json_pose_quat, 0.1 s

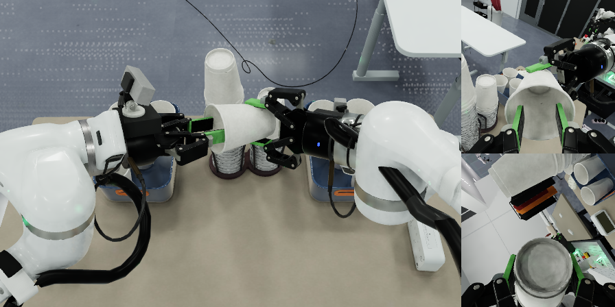R 495 -33 412, 44 86 -26, -53 1 -85, 68. L 458 34 437, 39 -88 -29, -82 -47 33, 46. Camera 0 -4 1058, 55 1 -83, 0 -100 -2
{"right": {"position": [0.495, -0.033, 0.412], "rotation": [0.607, -0.704, 0.369, 0.004], "gripper": 0.068}, "left": {"position": [0.458, 0.034, 0.437], "rotation": [0.409, 0.739, -0.312, 0.435], "gripper": 0.046}}

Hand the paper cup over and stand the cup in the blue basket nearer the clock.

{"right": {"rotation": [0.606, -0.704, 0.369, 0.005]}, "left": {"position": [0.461, 0.031, 0.436], "rotation": [0.408, 0.738, -0.312, 0.436], "gripper": 0.057}}
